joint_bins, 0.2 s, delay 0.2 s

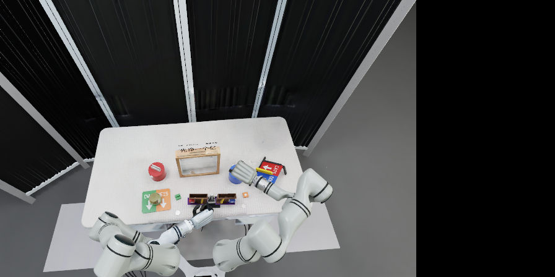R joints 45 -62 -15 -96 -97 76 -37, 380 -212 145, 27 17 -95, 43 86 28, 28, tips -16 96 110, -32 121 134, -29 87 77, -41 86 60, -60 81 54. L joints -35 -111 3 -106 78 54 146, 252 -24 77, 72 8 -69, -1 -99 -11, 20, tips 16 95 109, 41 113 137, 36 84 80, 49 85 63, 64 81 53. Camera -121 -46 1233, 55 -2 -83, -6 -100 -1

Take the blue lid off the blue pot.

128 128 136 113 156 120 126 83 128 128 128 128 128 128 128 128 128 128 128 128 128 128 128 128 128 128 128 128 128 128 64 128 128 128 128 128 128 128 128 128 128 128 128 128 128 128
